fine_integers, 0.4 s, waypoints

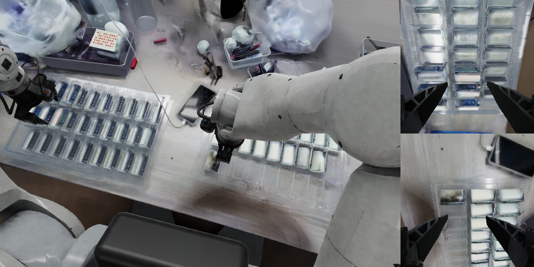R 350 -44 108, 5 -1 -100, 100 -6 5, 79. L 324 542 117, 0 0 -100, -100 -3 0, 79. Camera 89 -17 815, 36 9 -93, 24 -97 0
34976,-4431,10848,22629,21211,524,7878,32449,54207,11677,-22497,21920,3,7940

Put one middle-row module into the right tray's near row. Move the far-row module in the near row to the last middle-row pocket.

31283,329,8024,22716,21720,-40,7960,32449,54207,11677,-22507,21898,-1,7960
